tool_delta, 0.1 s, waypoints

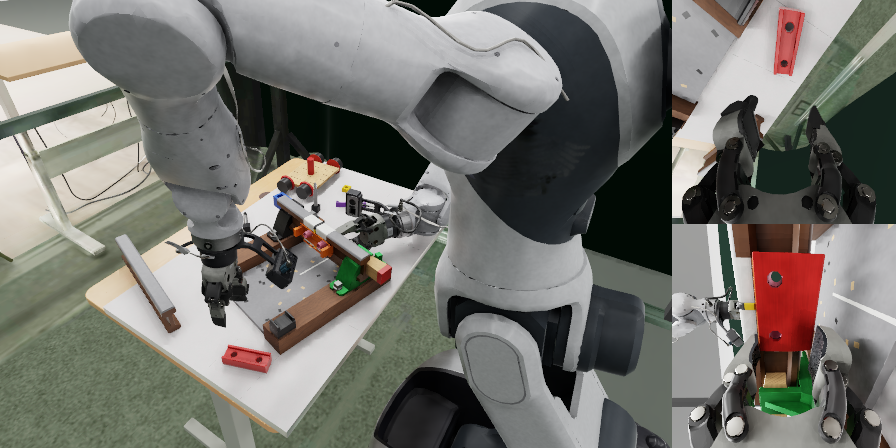R 8 617 758, -90 3 -43, 1 100 4, 53. L -189 563 507, -5 100 -6, -7 -6 -100, 46. Camera 698, 0 60 80, 100 0 0

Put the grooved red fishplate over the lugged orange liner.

R500499502500499501459 L507500531495490507501
